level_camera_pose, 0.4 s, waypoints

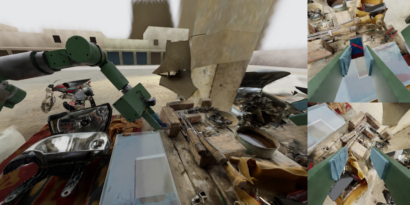R 331 110 193, -21 73 65, 69 -36 63, 44. L 13 218 294, 63 76 -11, -17 0 -99, 26. Base. Camera 430, 0 42 91, 100 0 0
R583528298479573565569464563044 L503555324563576489483500401026 B500500500

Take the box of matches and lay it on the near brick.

R551538313463586536541481589044 L503555324563577489483500401020
